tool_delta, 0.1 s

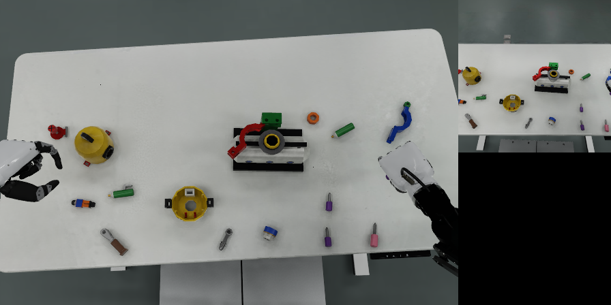R 358 884 222, -6 100 -2, -32 0 95, 13, tips -41 130 186, -46 166 204, -49 122 151, -69 128 142, -89 134 133. L -320 740 190, 65 76 -1, 11 -9 99, 21, tips 37 100 198, 41 157 210, 44 111 155, 65 115 148, 87 119 142. Camera 959, 0 95 30, 100 0 0

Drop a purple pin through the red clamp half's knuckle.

R504504487500502500487t500500500 L500500500500500500504t500500500i500500500
